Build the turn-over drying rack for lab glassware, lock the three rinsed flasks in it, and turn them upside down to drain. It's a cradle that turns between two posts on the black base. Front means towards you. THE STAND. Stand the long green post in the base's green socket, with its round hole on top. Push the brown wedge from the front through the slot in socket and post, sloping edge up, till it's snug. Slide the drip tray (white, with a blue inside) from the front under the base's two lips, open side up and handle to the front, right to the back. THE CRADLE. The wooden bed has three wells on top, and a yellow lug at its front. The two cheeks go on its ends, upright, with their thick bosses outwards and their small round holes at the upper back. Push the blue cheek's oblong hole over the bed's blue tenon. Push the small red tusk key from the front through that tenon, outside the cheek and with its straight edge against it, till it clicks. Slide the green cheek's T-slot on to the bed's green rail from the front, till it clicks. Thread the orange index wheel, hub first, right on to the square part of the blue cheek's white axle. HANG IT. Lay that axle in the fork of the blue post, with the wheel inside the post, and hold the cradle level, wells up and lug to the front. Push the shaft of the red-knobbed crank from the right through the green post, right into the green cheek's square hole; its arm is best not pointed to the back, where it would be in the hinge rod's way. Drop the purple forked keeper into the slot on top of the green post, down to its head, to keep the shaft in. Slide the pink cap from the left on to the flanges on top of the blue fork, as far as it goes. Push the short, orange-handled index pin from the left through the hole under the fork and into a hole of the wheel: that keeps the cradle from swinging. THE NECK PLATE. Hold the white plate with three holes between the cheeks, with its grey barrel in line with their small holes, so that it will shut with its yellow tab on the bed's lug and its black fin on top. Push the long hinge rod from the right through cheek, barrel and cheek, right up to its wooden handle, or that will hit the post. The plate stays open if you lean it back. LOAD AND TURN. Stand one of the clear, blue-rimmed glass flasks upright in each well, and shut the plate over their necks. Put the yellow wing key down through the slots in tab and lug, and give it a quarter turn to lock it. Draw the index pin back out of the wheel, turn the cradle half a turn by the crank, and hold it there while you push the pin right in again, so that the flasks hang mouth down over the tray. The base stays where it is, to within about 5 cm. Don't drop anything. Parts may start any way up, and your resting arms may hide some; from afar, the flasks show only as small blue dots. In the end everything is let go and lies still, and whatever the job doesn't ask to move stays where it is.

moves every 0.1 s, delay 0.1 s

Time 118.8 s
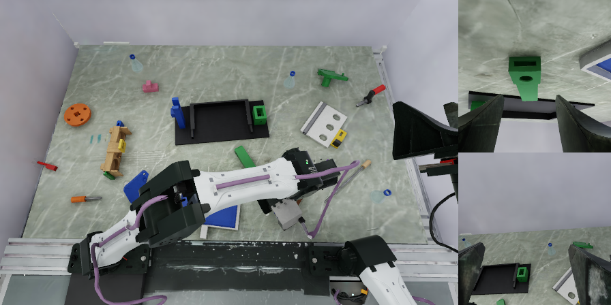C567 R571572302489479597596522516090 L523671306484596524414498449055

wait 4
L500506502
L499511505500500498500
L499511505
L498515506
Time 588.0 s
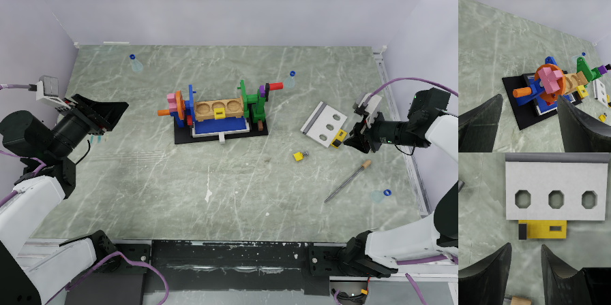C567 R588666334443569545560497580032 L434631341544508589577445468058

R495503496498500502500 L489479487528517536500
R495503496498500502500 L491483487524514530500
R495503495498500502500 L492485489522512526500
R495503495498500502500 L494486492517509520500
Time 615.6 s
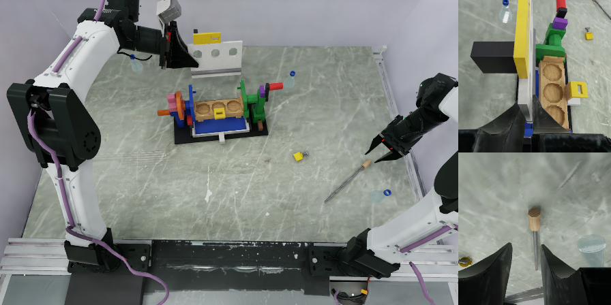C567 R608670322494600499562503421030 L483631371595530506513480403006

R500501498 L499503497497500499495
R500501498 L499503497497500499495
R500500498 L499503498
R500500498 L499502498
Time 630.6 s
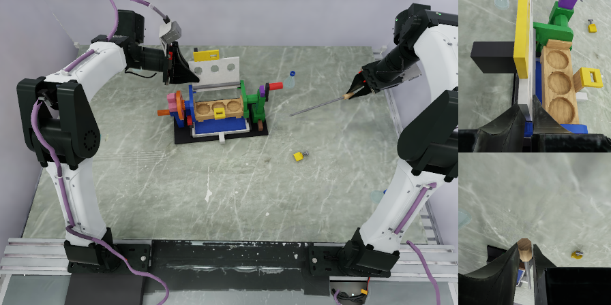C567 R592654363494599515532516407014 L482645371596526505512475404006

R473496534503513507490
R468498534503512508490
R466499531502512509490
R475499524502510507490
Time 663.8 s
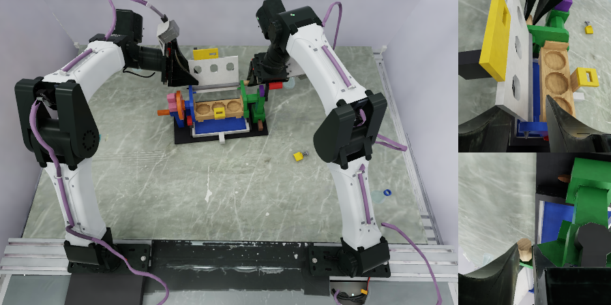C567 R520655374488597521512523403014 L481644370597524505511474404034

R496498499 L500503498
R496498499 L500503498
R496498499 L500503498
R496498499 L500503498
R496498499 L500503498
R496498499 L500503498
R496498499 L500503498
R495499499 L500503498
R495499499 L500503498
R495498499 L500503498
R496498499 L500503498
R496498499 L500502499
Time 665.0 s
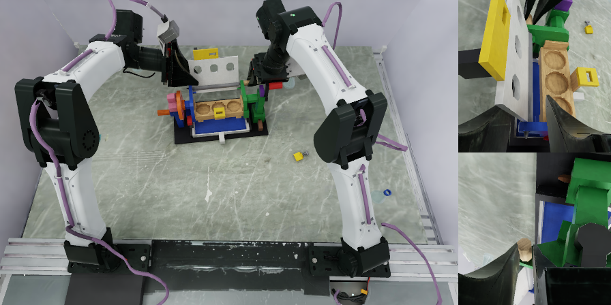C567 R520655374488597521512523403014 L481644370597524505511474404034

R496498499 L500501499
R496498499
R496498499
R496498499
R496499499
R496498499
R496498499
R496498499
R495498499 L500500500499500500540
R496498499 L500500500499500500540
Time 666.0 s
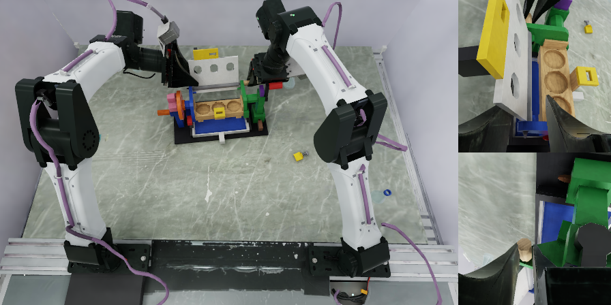C567 R520655374488597521512523403014 L481644370597524504511474404039

R496498499 L500500500499500500533
R496498499 L500500500499500500506
R495499499
R495498499
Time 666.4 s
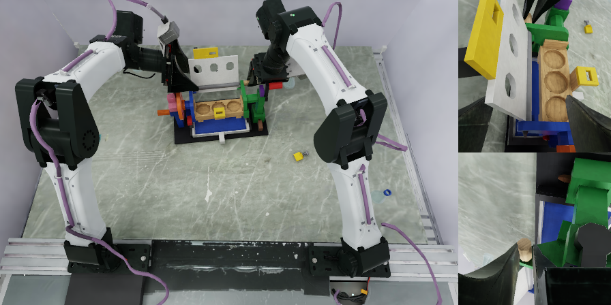C567 R520655374488597521512523403014 L481644370597524504511473404077

R496498499
R496498499
R495498499 L495491502
R495498499 L490481503
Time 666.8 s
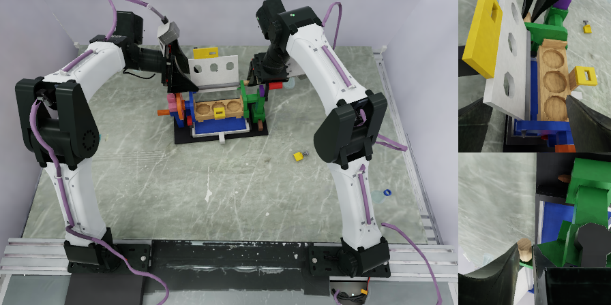C567 R520655374488597521512523403014 L481644369597525504511472405078

R496498499 L484477502
R496498499 L478480501
R496498499 L476488496
R496498499 L476492495
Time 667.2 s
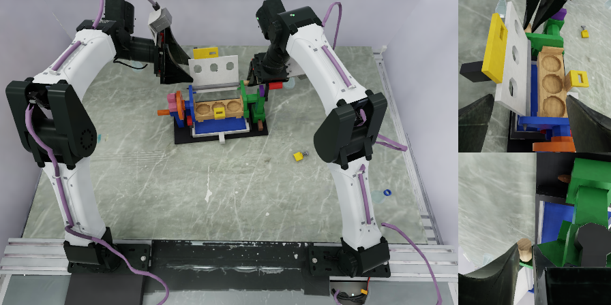C567 R520655374488597521512523403014 L477636371597525505512475404078

R495498499 L469495486497494503500
R495498499 L462495480497487506500
R496498499 L449495468495475509500
R496498499 L439482469498465514500
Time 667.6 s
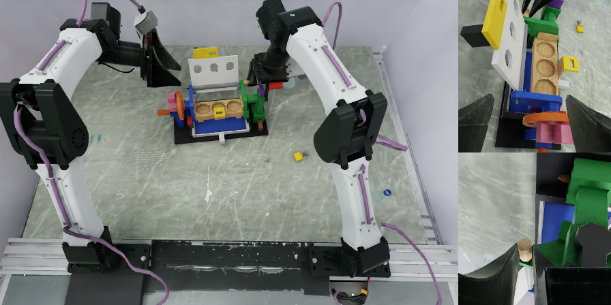C567 R520655374488597521512523403014 L468637365596527509518466408078

R496498499 L434476472501458518500
R495498499 L432478477500453520500
R496498499 L432491478497450520500
R495498499 L431502475492448519500
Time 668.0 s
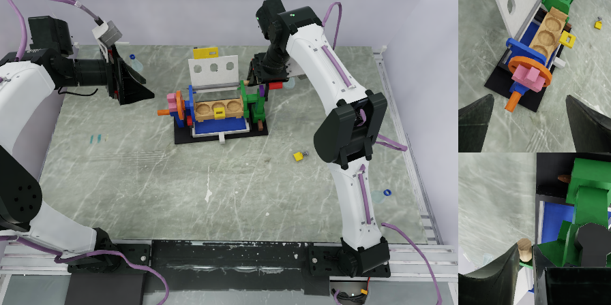C567 R520655374488597521512523403014 L451630351582541540554468422078

R495498499 L430509470489447519500
R496498499 L429511465487447519500
R496498499 L429511463487447519500
R495498499 L429512460486447519500
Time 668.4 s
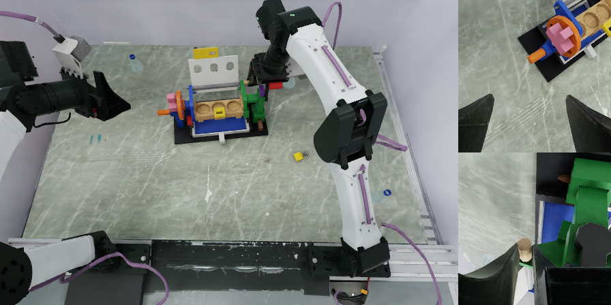C567 R520655374488597521512523403014 L434629340549557566587474458078

R496498499 L433514461486450518500
R496498499 L436515462487453517500
R496498499 L443513468489459515500
R495498499 L448511473491464514500
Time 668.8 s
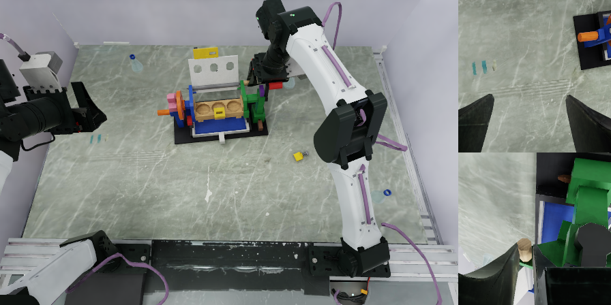C567 R520655374488597521512523403014 L418630329510568572599486500078

R495498499 L458508482494473512500
R496498499 L466507488496480511500
R496498499 L475505493497486508500
R496499499 L481503495499490506500
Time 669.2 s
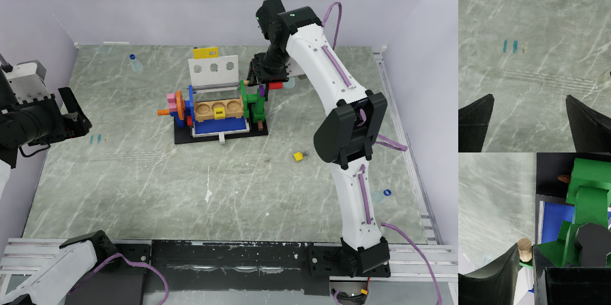C567 R520655374488597521512523403014 L410632324489573568597495522078

R496499499 L485502497499492505500
R496498499 L487501498500494505500
R496498499 L488501499500494505500
R496498499 L489501500501495504500
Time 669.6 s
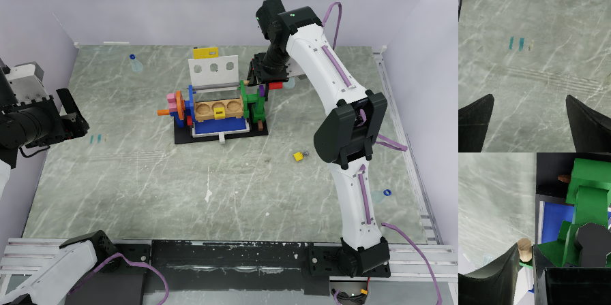C567 R520655374489597522512523403014 L408633324486574566597496525078

R496498499 L489501500501495504500
R496498499 L489501500501495504500
R496498499 L489501500501495504500
R496498499 L489501500501495504500
R496498499 L489501500501495504500
R496498499 L489501500501495504500
R496498499 L489501500501495505500
R496498499 L490500500501496504500
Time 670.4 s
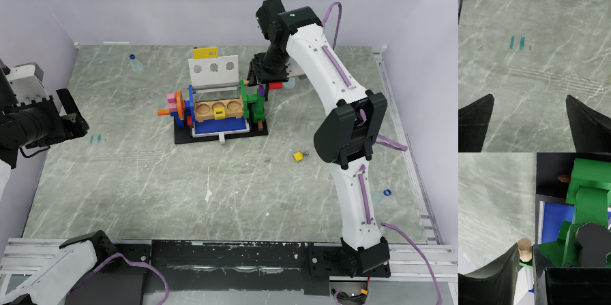C567 R520655374489597522512523403014 L408633323485574566597497526078

R496498499 L492498502502497504500
R496498499 L494496503502498503500
R496498499 L494496504502498503500
R496498499 L495496504503499502500
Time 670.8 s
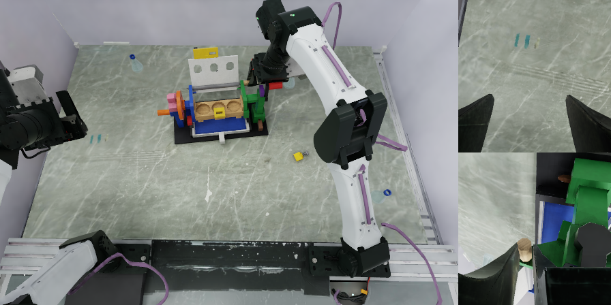C567 R520655374489597522512523403014 L407634323482574564596498528078

R496498499 L496496504503499502500
R496498499 L496496504503499502500
R496498499 L496496504503499502500
R496499499 L496496504503499502500
R496498499 L496496504503499502500
R496498499 L496496504503499502500
R496498499 L496496504503499502500
R496499499 L496497504502499502500
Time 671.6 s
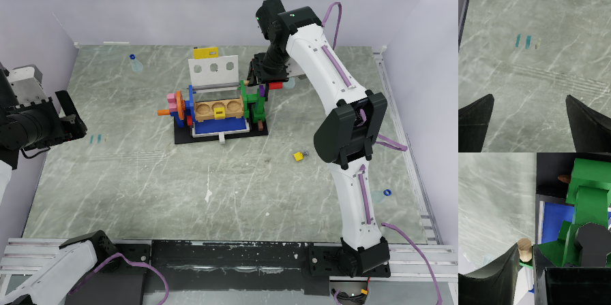C567 R520655374489597522512523403014 L407634323482574565596499528078

R496498499 L497498503
R496498499 L498499502
R496499499
R496498499
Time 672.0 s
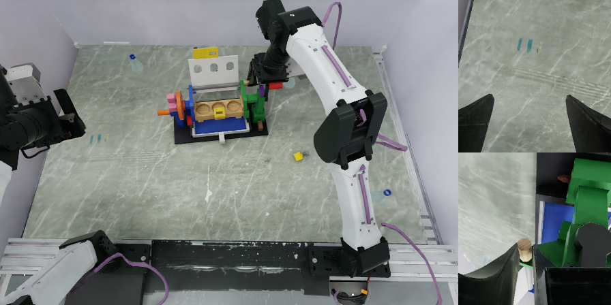C567 R520655374489597522512523403014 L406633323481573566596499529078

R496498499
R497497498 L499494517503501502492
R498496497 L499488533506503503492
R501495499501500500514 L498489554510503505486
R505493500501500500511 L498488569513503507491
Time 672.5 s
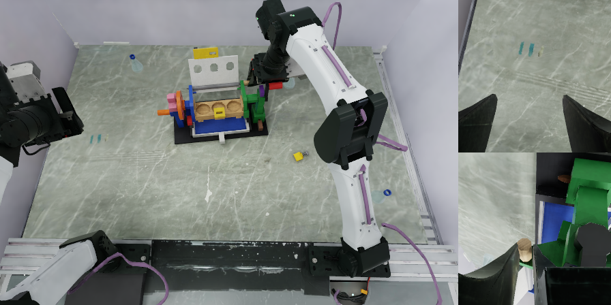C567 R520655374489597522512523403014 L405633327480572567596500529069

R506484500502500500510 L500489581516503509485
R509475498503500500500 L501488588519502510491
R514471498504500501500 L505488592521501509485
R516466499505500502500 L508488593523501509491
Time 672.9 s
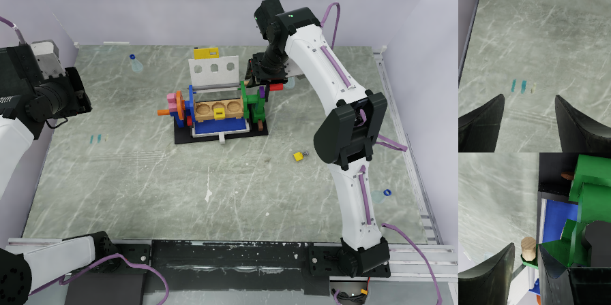C567 R519655375488597523512524404024 L406637347478565573597504525053

R518457499507500503500 L513490592524500508485
R518451499508500504500 L517491590525500507491
R523447502513495506500 L523495587526500506494
R530443506517491508500 L527497585526500505500
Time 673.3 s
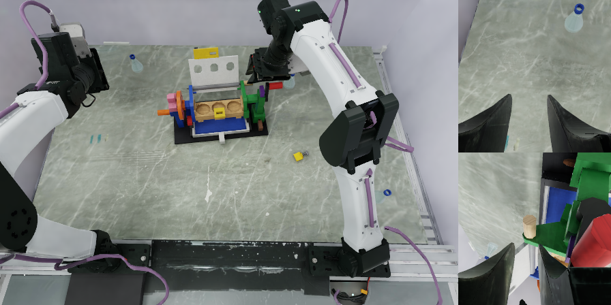C567 R519647373485595527512529405024 L411643371476552582597507524037

R542442510525483510500 L529500578526499503500
R549438516534477511500 L530501573525499502500
R554443515541471509500 L526502561522499501500
R553445514547468506500 L522503553519500500500
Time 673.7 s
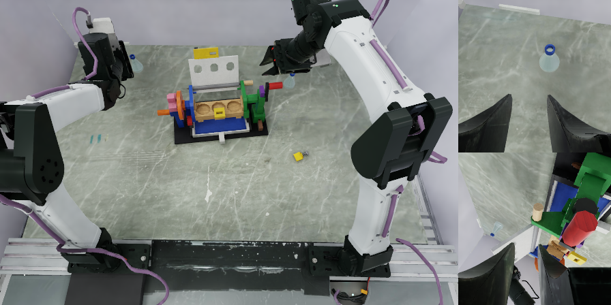C567 R530636372473588538519544412024 L420652391475538589597506524037

R550451509552467501500 L511503542514499500500
R547455503554467497500 L502503535510498500500
R545458496556469492500 L496502524507497499500
R545458493557471488500 L493501516505497499500
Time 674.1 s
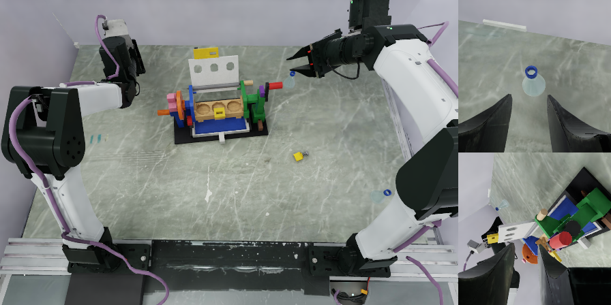C567 R546629371457570558536572441024 L423658402474530592597504525037

R544461488558473484500 L495499510503498499500
R543464484558475481500 L497496508503499499500
R540469479558477477500 L497494508503499500500
R538473475557479475500 L497493507503499500500
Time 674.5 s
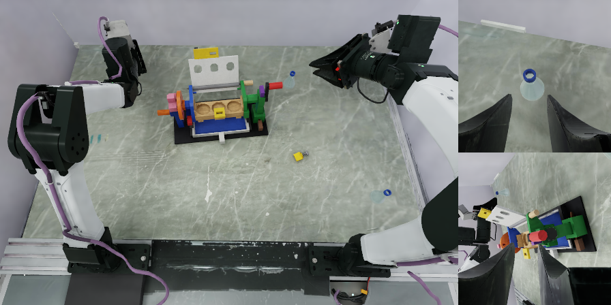C567 R558625364449546572553583484024 L422660403474530592596503526037

R535476471557481472500 L498494507503499500500
R533479469556482470500 L498494507
R529482467555484468500 L498494507
R526484466553486467500 L498494507
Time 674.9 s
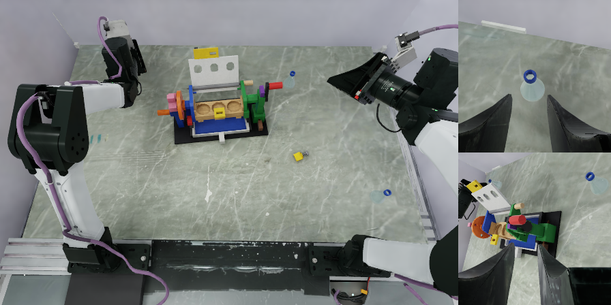C567 R567624353444525579569568527024 L422659404474529592596503527037

R521487468549488468500 L498495507
R518488470545490469500 L498495506
R514489476539492473500 L499498504
R511491479534494476500 L499499502
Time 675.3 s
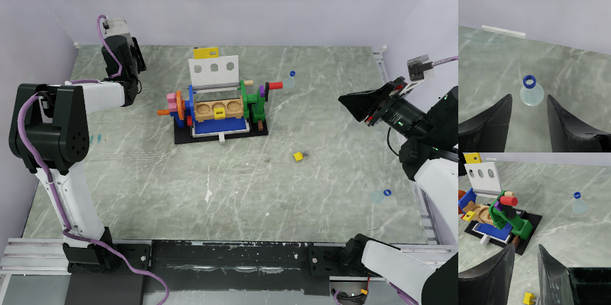C567 R572625342440510580577533554024 L422658405473528592596503527037

R508490487527496480500 L499500502
R507489492521498484500 L499500502
R508488498515500488500 L499500502
R509491499511501492500 L499499502
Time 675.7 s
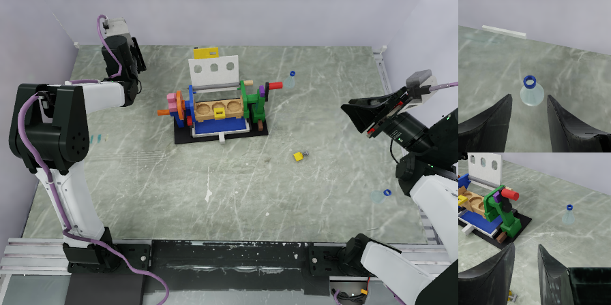C567 R572624337437503577577509563024 L422658405473527592596503527037

R509495500507502495500 L499500502
R509497500505502496500 L499499502
R509497500504502497500
R509498500504502497500
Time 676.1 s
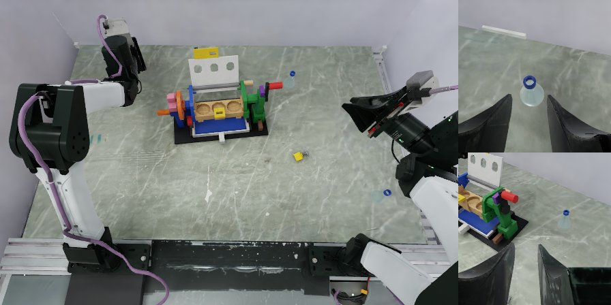C567 R572623337436501577577504564024 L422658405473527592596503527037

R509497500504502497500
R509498501504503497500
R509498501503503497500
R509498501503503497500
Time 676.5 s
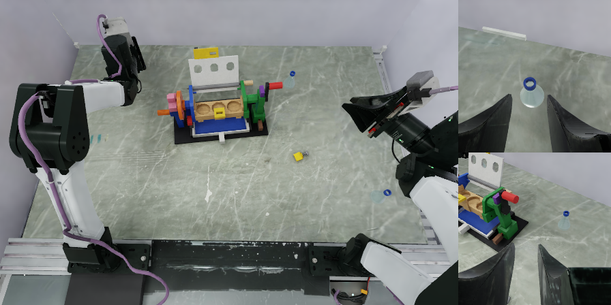C567 R572622337436501577577503564024 L422658405473527592596503527037

R509498501503503497500
R509498501503503497500
R509498501503503498500
R508499500503502498500
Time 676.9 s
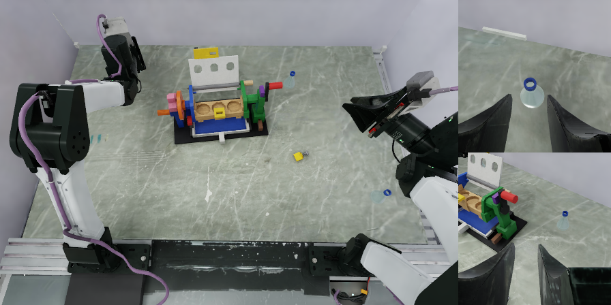C567 R572622337436501577577502564024 L422658405473527592596503527037

R507499500502502498500
R507499500502502498500
R506499500502502498500
R506499500
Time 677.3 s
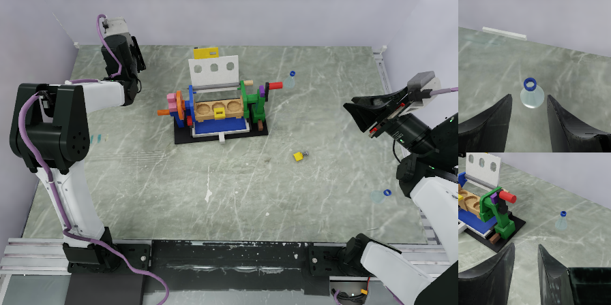C567 R573622337436501577577501564024 L422658405473527592596503527037

R506499500
R506499500
R506499500
R505499500
R503500500
hold
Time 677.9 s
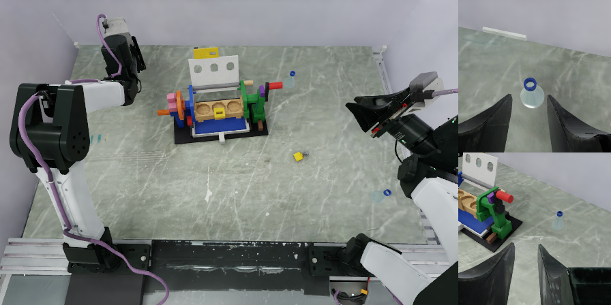C567 R574622337437501578578499563024 L422658405473527592596503527037

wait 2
L498505504
L497509509501499499500
L495513512
L495513511502498499500
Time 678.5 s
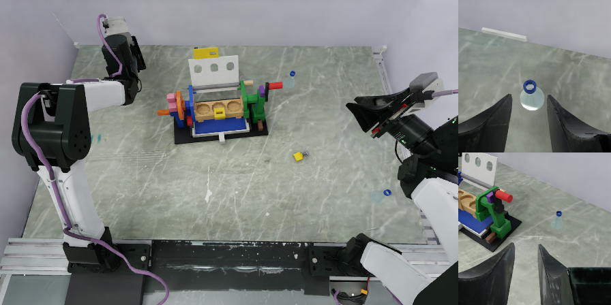C567 R574622337438501578578499562024 L421659407473527592596502528037

L496510509
L498502507503499499500
L498498507503499499500
L498498507503499499500
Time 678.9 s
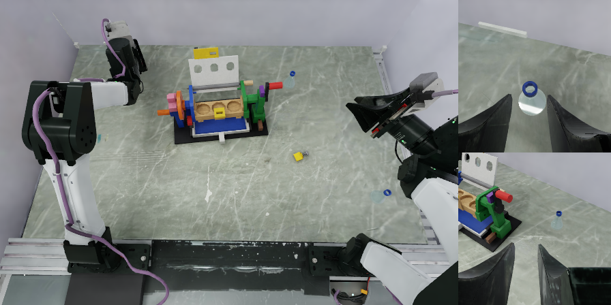C567 R574622337438501578578499562024 L420664409472527592596502529037

L497500507
L498503507
L498505506
L499502505
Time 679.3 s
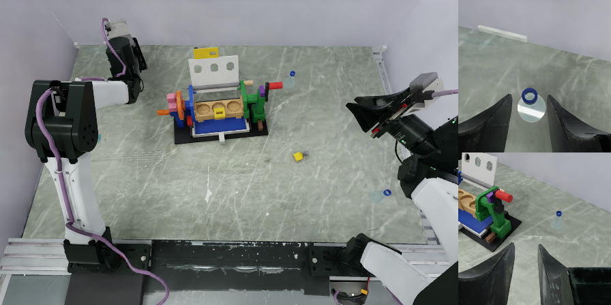C567 R574622337438501578578499562024 L420664411471526592595501530037

L499500503
hold
L500498501
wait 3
L500499501501500500463
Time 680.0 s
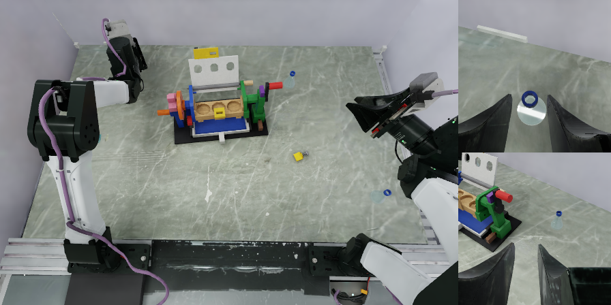C567 R574622337438501578578499562024 L419665412471526592595501530037

L500499501501500500463
L500499500501500500476
L500500500500500500485
L500500500500500500485
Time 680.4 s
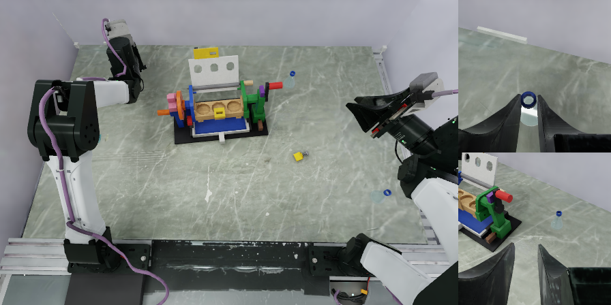C567 R574622337438501578578499562024 L419665412471525592595500530017

L500500500500500500485
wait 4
L500488499
L500475498
L501465497499500500490
L502455496
L512438492
L523423489502502500490
L533424476500501500490
